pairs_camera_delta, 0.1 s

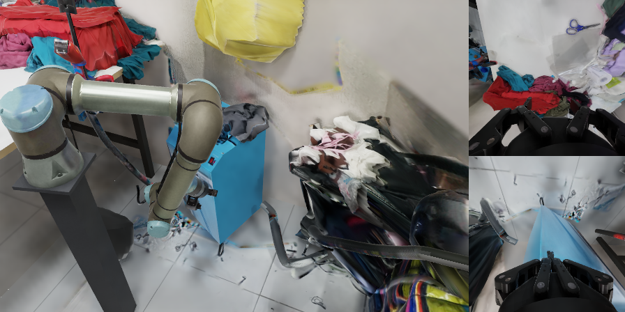R -115 156 1491, 20 21 96, -95 -22 24, 0. L -1041 -572 1034, 9 36 93, -99 -9 13, 87. Camera 652, -1 -76 -65

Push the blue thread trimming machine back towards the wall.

R: position x=+9 y=-5 z=-4 rotation rx=+0.6 ry=+1.0 rz=-0.4 grip=-1 | L: grip=+1
